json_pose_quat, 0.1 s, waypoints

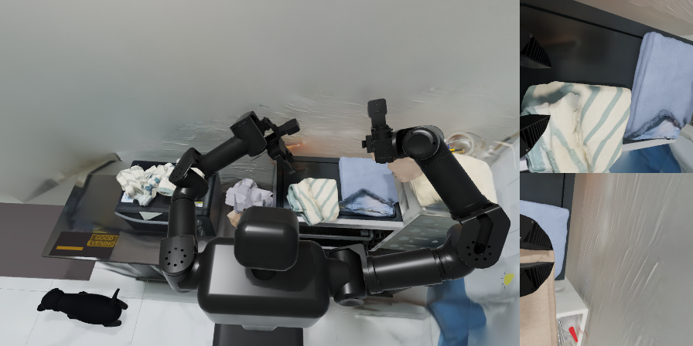R 448 -368 664, 64 -27 -72, -1 -94 35, 12. L 456 -105 468, -16 -61 -78, -97 -3 22, 51. Camera -170 19 1421, 52 1 -85, 4 -100 2
{"right": {"position": [0.448, -0.368, 0.664], "rotation": [0.167, 0.926, 0.054, 0.334], "gripper": 0.012}, "left": {"position": [0.456, -0.105, 0.468], "rotation": [0.295, 0.701, -0.631, 0.153], "gripper": 0.051}}

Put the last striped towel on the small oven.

{"right": {"rotation": [0.170, 0.924, 0.056, 0.338], "gripper": 0.000}, "left": {"position": [0.455, -0.127, 0.466], "rotation": [0.318, 0.697, -0.625, 0.150], "gripper": 0.050}}
